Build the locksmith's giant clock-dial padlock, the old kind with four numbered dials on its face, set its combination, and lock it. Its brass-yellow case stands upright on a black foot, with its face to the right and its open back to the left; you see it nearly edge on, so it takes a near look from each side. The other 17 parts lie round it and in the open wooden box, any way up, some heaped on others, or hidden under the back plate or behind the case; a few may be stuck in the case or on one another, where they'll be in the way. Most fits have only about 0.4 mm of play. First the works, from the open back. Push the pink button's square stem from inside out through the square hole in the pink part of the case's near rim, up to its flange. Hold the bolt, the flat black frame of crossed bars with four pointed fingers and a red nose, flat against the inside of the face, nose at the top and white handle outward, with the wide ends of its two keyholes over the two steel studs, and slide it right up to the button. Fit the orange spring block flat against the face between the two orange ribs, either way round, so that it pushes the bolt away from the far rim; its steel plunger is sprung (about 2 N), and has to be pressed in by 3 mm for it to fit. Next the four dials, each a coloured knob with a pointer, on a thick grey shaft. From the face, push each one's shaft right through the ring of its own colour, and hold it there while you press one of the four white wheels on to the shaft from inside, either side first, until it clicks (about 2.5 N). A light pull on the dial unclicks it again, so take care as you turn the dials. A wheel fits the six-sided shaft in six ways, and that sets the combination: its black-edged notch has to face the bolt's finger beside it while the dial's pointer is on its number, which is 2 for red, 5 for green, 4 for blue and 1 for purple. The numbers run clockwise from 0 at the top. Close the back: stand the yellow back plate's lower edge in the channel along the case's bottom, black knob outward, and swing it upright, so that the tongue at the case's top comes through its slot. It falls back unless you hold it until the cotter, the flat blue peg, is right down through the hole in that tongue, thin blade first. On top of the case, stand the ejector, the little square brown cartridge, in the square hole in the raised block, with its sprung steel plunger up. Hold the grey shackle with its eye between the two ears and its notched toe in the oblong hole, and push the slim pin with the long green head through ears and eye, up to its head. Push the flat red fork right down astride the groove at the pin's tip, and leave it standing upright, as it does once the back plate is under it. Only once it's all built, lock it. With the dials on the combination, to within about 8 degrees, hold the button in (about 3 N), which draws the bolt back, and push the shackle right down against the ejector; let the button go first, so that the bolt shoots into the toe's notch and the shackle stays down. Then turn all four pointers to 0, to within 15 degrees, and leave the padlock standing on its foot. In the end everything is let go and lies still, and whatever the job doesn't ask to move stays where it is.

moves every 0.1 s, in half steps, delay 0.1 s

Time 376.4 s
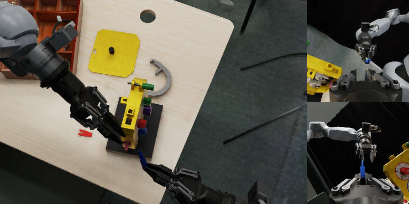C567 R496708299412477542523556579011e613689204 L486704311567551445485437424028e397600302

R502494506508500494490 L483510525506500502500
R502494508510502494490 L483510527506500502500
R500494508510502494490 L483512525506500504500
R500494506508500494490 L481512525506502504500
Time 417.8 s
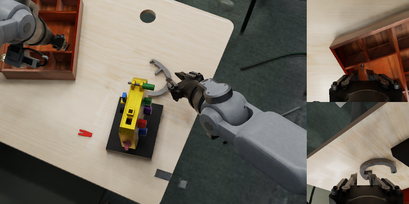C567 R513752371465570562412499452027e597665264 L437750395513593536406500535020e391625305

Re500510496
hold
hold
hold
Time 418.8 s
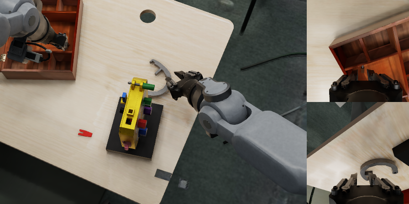C567 R513753373465570562412499452027e595667264 L437752395511595529406500534023e396625309

R496510508 L500508510492498504500e539486528
R496506506498498498500 L494504508494500504500
R496508504 L494506504
R496506506e492512498 L496508502
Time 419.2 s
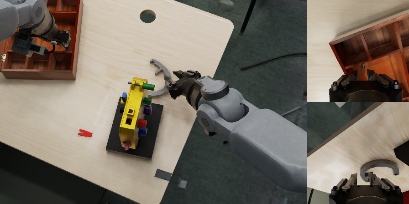C567 R512755374465571561413499451027e593668265 L438754397509597524406500533023e402623313

R498508506e492516496 L500510502e519490511
R494508506 L500508504e521488513
R494506508 L496506504
R494506508 L496508504
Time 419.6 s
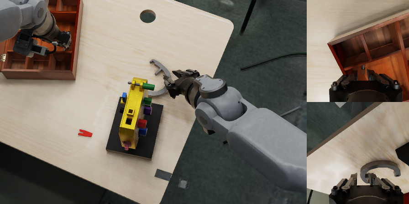C567 R512756375465571561413499451027e592669265 L438756397509597524406500533023e405623315

R496506508 L500508502
R494506506 L500508502
R496506506 L500506502e518492509
R496504502 L500504502e516490507
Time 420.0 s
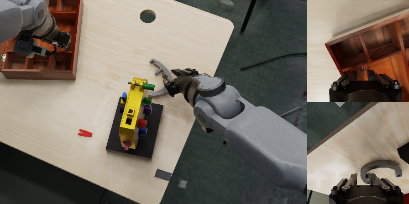C567 R511757376465571561413499451027e590670266 L438757397509597524406500533023e406623316

hold
R498502500500500500472 L498498500500500500477
R498502500500500500472 L498498500500500500477
R498502500500500500482 L500498500500500500486
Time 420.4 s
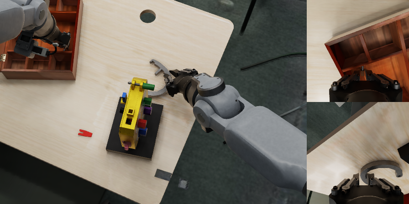C567 R511757377465571561413499451015e590670266 L438758397509597524406500533011e408622317

R500502500500500500487 L500500500500500500492
R500502500500500500487 L500500500500500500492
R500502500500500500487 L500498500500500500492
L500498500
L500500500
hold
L500498500
R500478498 L498474500
R500454498 L498448500
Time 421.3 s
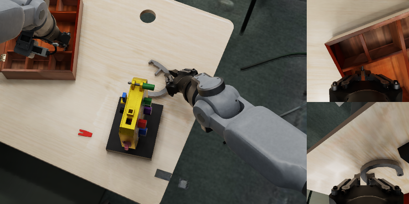C567 R511757376465572561413499451013e590670266 L438756397508597523406500533008e407621316

R498452502500506506490 L502448504
R496462504499512512490 L504462500502498498492
R496478496497512514490 L502470496e502470494
R498478496497512514490 L500470494500496498492e506466496
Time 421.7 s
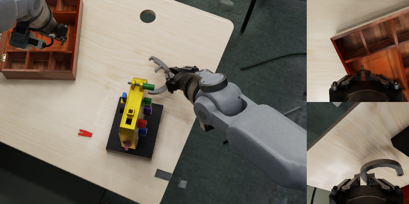C567 R510751376465571561411494456013e592669265 L438748397509597524405501532008e405617314

R500482500496508510490 L502474498
R498474498495514516490 L505476484498488494492
R498466494491522524490 L511474467495476488492
R496468494493520522490 L514478465495478488492e477478479
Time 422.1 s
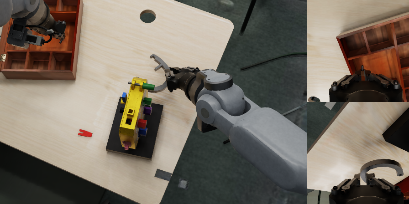C567 R511747374464570562407481468013e594671262 L438743394511596524403505522008e403612312

R494472496497514516490 L519484469496486490492e491476486
R496476496497510514490 L511488471496488494492
R500478498497510516490 L509490472496486494492
R502480500499510512490 L509492478496488494492
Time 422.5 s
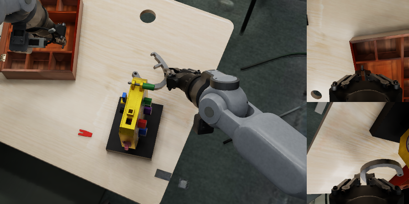C567 R510744373461568562408469476013e596674259 L441740389514596523401512511008e400609308

R500482498498510510490 L509490478496488494492
R496478496497510514490 L509490474494486494492e496484490
R498476498497510516490 L513490471494486492492e498482492
R502476500497510514490 L511490471494488494492
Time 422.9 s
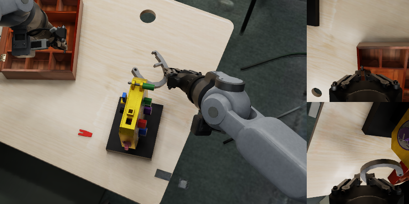C567 R510741372460566563409461484013e597676257 L443738384517597520401517500008e398607306

R500480498498508510490 L507492478494490496492
R498480498499508512490 L507492478494490494492
R498480496497510514490 L509490476492488492492
R502476498497510516490 L509492470492488492492
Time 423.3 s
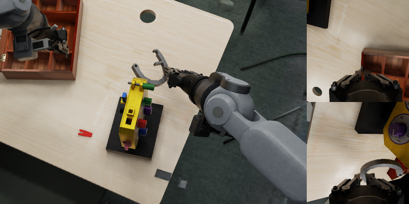C567 R509739371459565564412454490013e597678255 L444737380519597517402520492008e396606304

R500474498497510516490 L511490471492488492492
R500480500499508512490 L509492478494490494492e500486494
R498480498499506512490 L509492480492490494492e504484496
R500478496499508514490e510500490 L511490475490490494492
